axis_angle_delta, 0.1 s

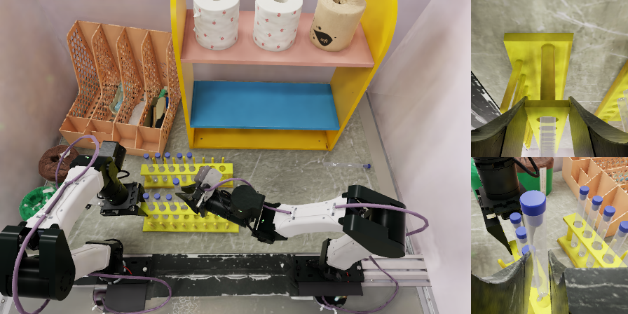R 158 109 201, 43 90 1, 90 -43 1, 13. L 162 234 78, -1 -13 -99, 100 -1 0, 37. Camera -187 2 942, 52 -4 -85, -2 -100 4

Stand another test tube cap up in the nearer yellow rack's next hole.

right position: 0.0 -0.1 -1.3; rotation: -0.84 0.55 -0.01 0.9; gripper: 0.0
left position: 0.0 0.0 0.0; gripper: 1.8
